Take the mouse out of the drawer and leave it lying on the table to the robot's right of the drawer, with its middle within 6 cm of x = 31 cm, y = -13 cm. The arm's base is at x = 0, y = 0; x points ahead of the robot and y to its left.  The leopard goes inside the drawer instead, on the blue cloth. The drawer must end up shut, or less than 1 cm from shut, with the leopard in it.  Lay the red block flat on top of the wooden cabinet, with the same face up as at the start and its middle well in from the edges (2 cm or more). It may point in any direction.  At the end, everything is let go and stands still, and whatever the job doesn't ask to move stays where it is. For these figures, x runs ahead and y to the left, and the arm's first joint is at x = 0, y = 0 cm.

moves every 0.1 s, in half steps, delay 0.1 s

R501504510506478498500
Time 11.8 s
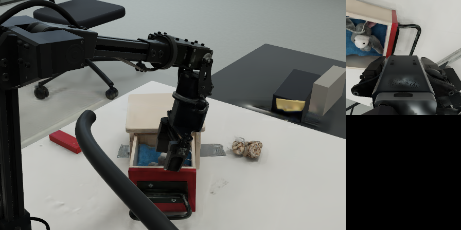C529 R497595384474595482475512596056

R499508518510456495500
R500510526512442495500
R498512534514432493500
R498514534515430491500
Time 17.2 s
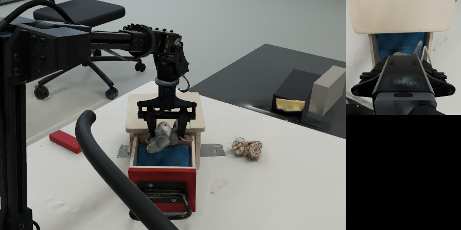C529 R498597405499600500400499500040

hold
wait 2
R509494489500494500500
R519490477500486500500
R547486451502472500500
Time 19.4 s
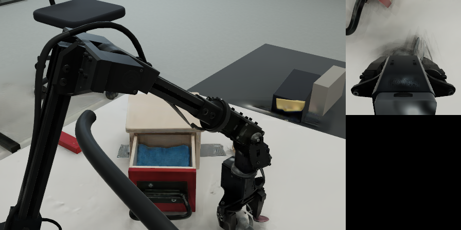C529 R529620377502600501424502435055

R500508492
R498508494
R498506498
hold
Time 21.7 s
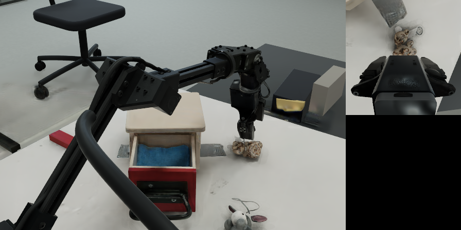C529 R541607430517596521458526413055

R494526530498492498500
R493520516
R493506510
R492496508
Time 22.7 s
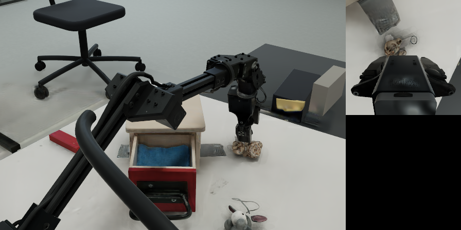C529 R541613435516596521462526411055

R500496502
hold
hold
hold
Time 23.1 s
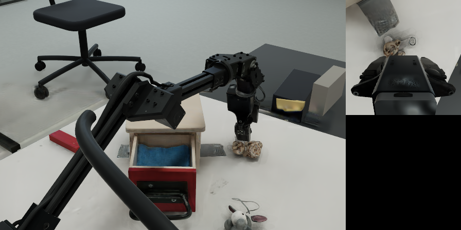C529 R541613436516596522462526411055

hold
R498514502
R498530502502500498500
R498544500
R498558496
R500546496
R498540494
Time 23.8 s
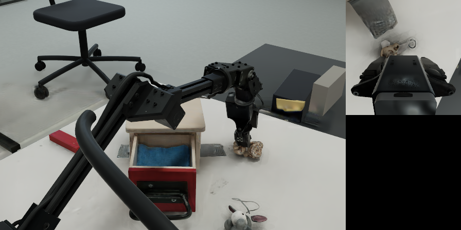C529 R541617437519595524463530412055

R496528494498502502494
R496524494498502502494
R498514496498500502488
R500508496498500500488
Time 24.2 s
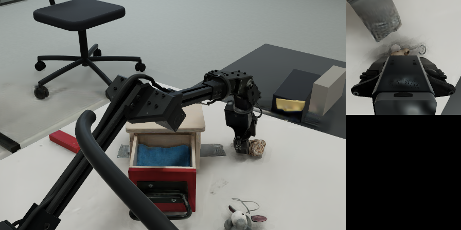C529 R541621437518595524463529412048

R500508496498502500488
R500508498498500502488
R500506498498500502488
R500504498500502500488
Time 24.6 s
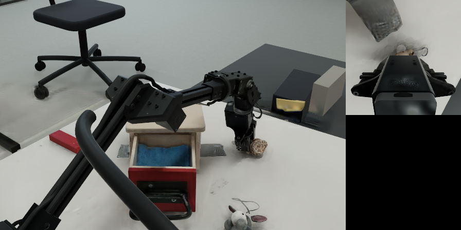C529 R541622437518596523463528412030

R500502498500500500488
R500498500500500500488
R500498500500500500490
R500498500500500500491
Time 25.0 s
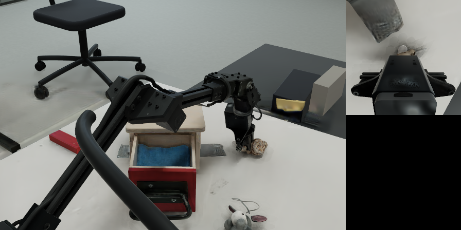C529 R541623437518596523463528411017

R500498500500500500494
R500498500500500500494
R500484502500500500504
R500470500
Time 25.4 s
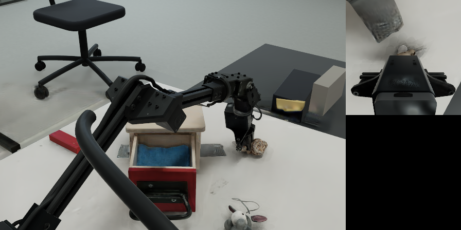C529 R541623437518596523463528411016

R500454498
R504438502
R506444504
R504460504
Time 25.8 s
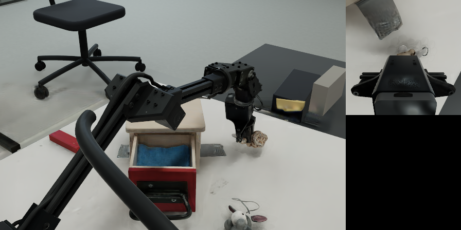C529 R540616436517596522463526411016

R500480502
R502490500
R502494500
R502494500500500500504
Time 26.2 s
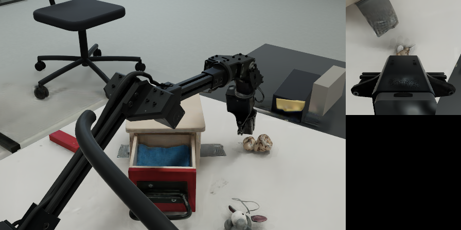C529 R541613436517596522463527411011

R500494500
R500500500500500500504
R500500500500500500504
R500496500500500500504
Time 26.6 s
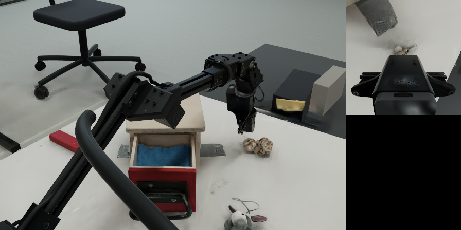C529 R541613437517596522463527411003

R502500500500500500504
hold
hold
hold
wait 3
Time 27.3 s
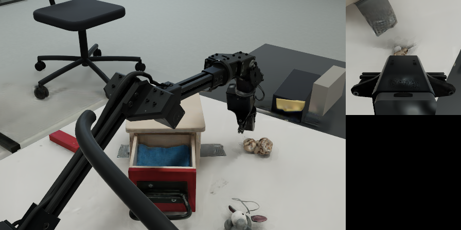C529 R541612437517596522463527411000

hold
R502498498506520506514
R504496496513540513508
R510496493521556519511
R514490493525568521507
R517490487525572523515
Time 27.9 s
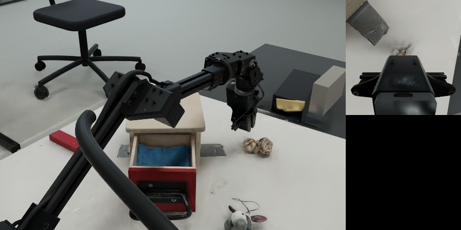C529 R540611437516595526436530429013

R521492485527572522510
R521492487527572522515
R519490487525572523511
R519490487525572523515
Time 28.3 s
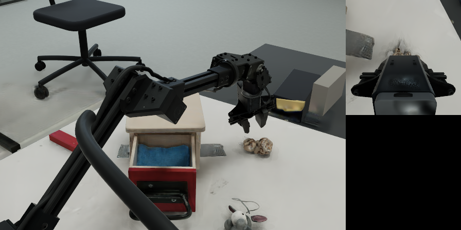C529 R543610435516593534406525477032

R519490487527572522510
R519494487525572523515
R519494487525572523511
R522506495519548513507
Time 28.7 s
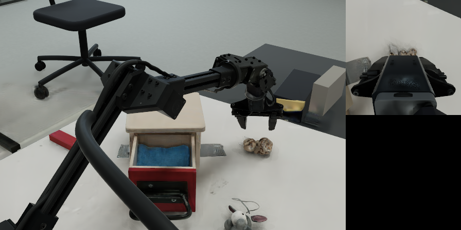C529 R545609434521589540405509531051

R522518503510522507500
R520526505504512504500
R514528505502506502500
R512518499
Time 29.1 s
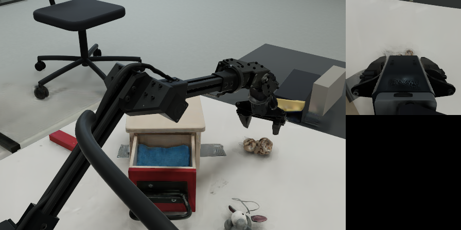C529 R547611435524588542411502546055

R508508498
R510502497
R508502498
R508502498
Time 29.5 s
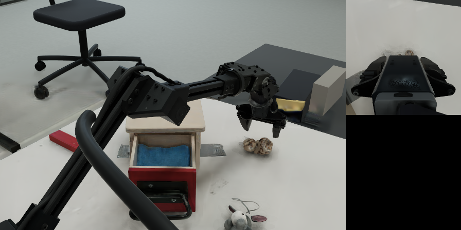C529 R547612435523588541411502546055

R508504496
R506502498
R506502496
R504502498
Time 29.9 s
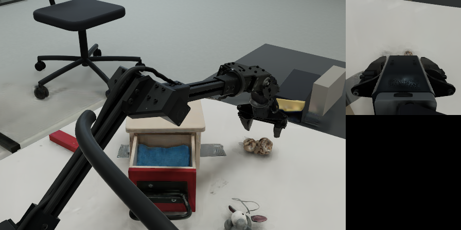C529 R548612435524588542411502546055

hold
hold
hold
hold
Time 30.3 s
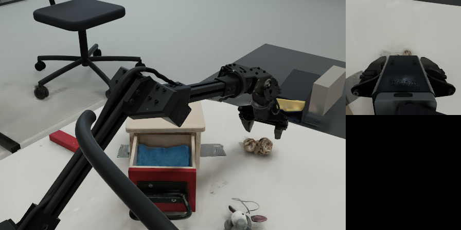C529 R548613435524588541412502547055

R498508506
R499518512
R499532518
R499544524
R501546522
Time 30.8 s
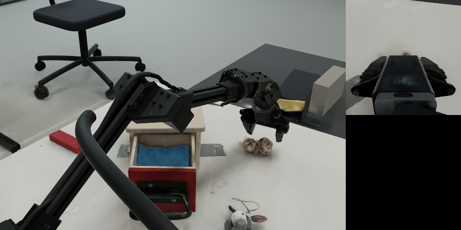C529 R550616436525587542412502548055

R499544522
R495534518
R491524515496494502500
R491512511498494500494
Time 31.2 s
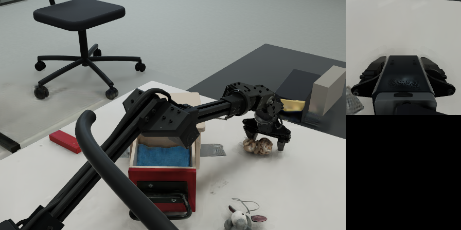C529 R552623439525587543413501549055

R488506507498496500494
R488504505496496500488
R488500507498496500488
R488502507498496500488
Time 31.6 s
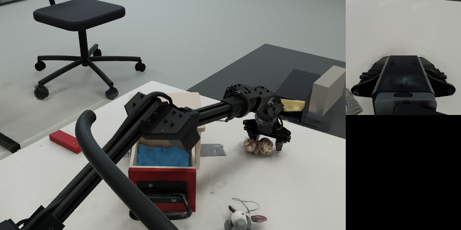C529 R553624440525587543413501549043

R488502507496496500488
R492500504498498500488
R492504502498498500488
R496502500498498500488
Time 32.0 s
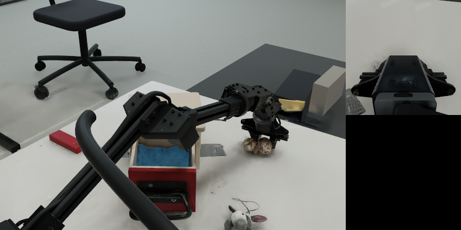C529 R551624441525587543412501548028

R502498500500500500488
R500500500500500500494
R498502498500500502494
R500502498500500500494
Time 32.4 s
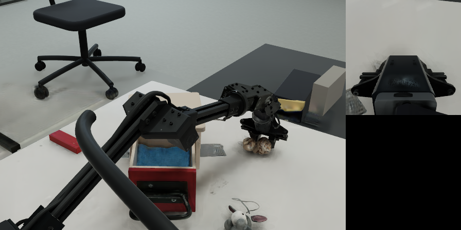C529 R551624441525587543412501548027

R502498500500500500504
hold
hold
hold
hold
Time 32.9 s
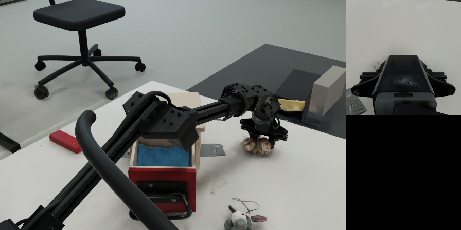C529 R551624441524587543412501548027

R500488496
R497478490
R489460479
R484442467
R484436465
R486438467506502496500
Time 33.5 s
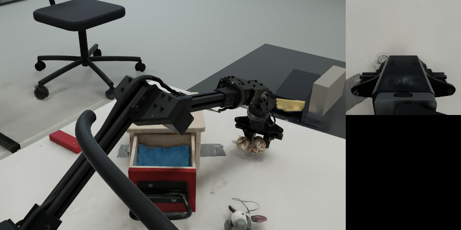C529 R546619436522589540412500547027

R492456474504502496500
R499468482
R505480490
R508490494
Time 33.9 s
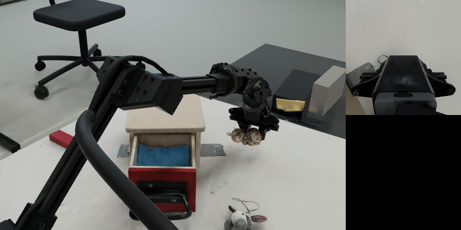C529 R543613432523588541412501547027

R510492493
R510494493
R508492496
R510492495
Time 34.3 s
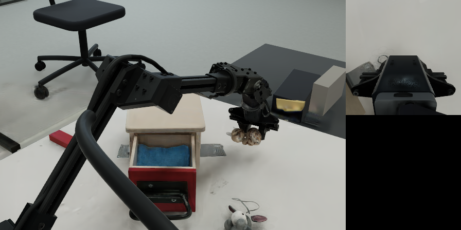C529 R543613432523588541412501547027

R508494496
R504496500
hold
hold
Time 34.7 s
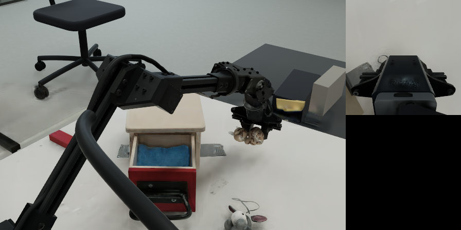C529 R544612431524588542412501548027

hold
R492490494500496500500
R479478491500494500500
R459448480500486500500
R440426474498478500500
R422418465498474500500
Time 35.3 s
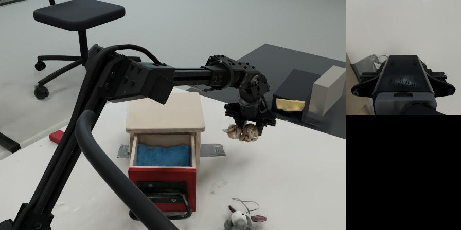C529 R539606428521588543409501541027

R405418460496470500500
R391442452496468502500
R379462453496466502500
R377494449496468502500
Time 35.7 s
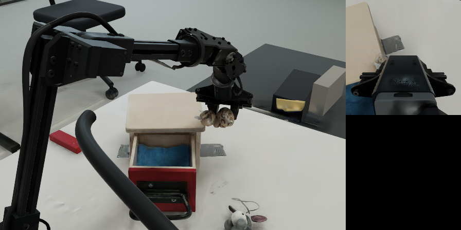C529 R522594418512589544403502523027

R381516449496468500500
R407546459496476500500
R434564476500486500500
R461568488498492502500
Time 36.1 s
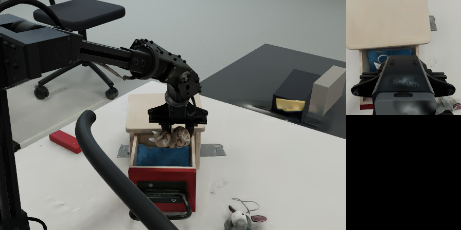C529 R502600408504590543400502505027

R480560495498496502500
R490544501
R488536499494496504500
R490520503496496502521
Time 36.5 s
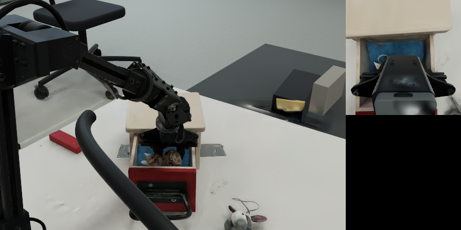C529 R500609407503590544400502504027

R492512502498498502521
R492508500498498502513
R492506500
R492506502
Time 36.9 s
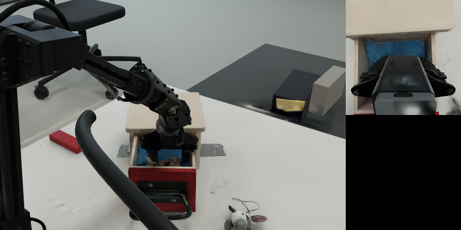C529 R500610407503590544400501504047

R492506502
R492506500
R496486502
R500466502
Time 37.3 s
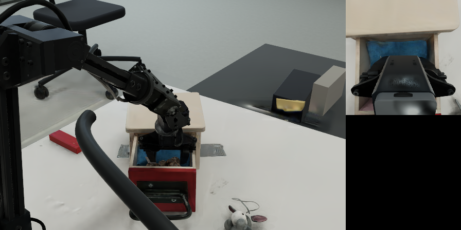C529 R499611407502590543400501503047

R502446502
R504428504
R506438506504498496500
R506456504502498496500
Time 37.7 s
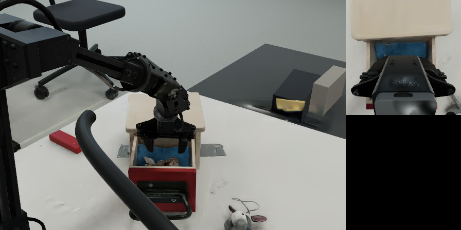C529 R498603407500591542400499503047

R504478500
R504486502
R504490500
R504490500
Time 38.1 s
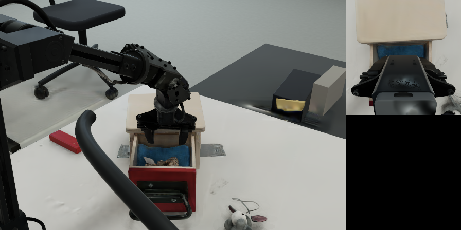C529 R498600407500591542400499502047

R504490500
R504490500
R502494500
hold
hold
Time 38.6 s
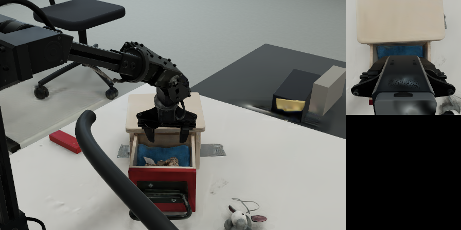C529 R498599407501591542400500502047

hold
R499498486502500500500
R498498472
R492496438508502500500
R492500406510504501500
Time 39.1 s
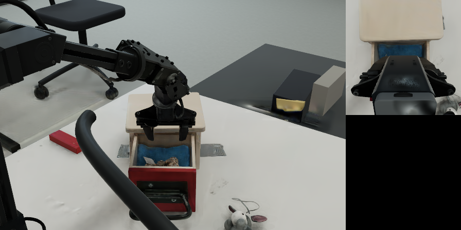C529 R497598404501590544400502500047

R498500402510508501500
R505502410510510499500
R501514424508508504500
R504520436508508504500
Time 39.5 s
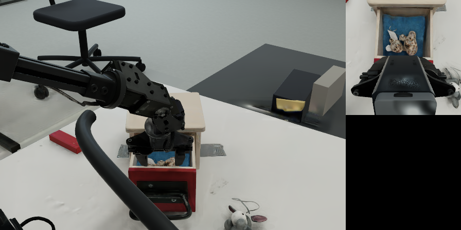C529 R496598387502587549400503499047

R503538458506508504500
R503552476506508504500
R502554504504508504500
R501556522502508506500
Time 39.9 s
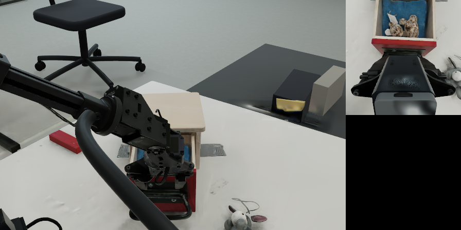C529 R497604381503584554400504500047

R500536538
R495518548
R496508562
R500502572
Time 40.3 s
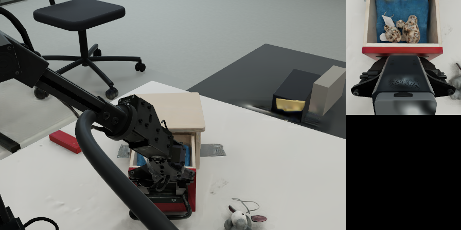C529 R497610387502584554400501502047

R497504582
R495504588
R493506583
R494506574
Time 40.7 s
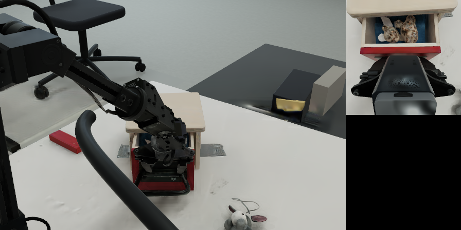C529 R497610402501584554400500503047

R495504558
R495504544
R496504534
R496504532
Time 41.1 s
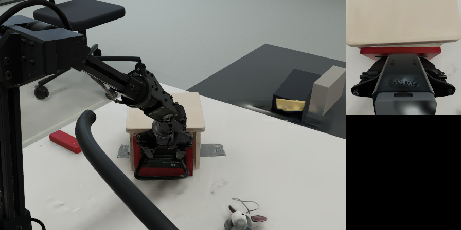C529 R497610412501585553400500502047

R496504526
R495504524
R497504516
R497504510
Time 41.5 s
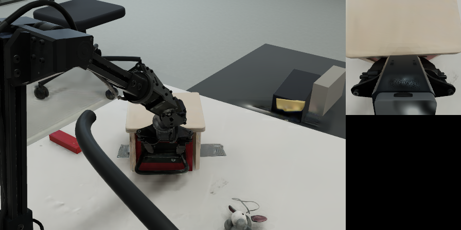C529 R497610415501585553400500502047

R497504510
R497502510
R497504510
R497504510
R496504508
R497502510
R496500496
R493496482
R484486473498498498500
R478476465498496498500
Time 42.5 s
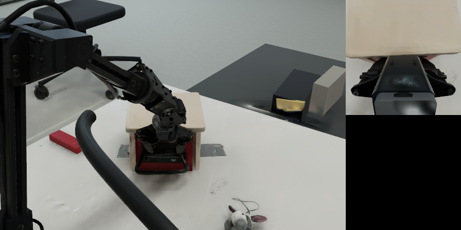C529 R497609415502585553400501502047

R461458490492482494500
R445444517484472493500
R426432542479460489500
R417424553479456487500
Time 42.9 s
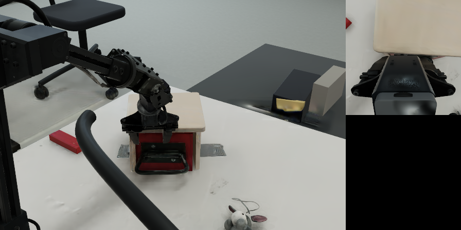C529 R489602414498590544401503490047

R398448566481452489505
R390484565477452489505
R393532558473452490500
R395564554471452490500
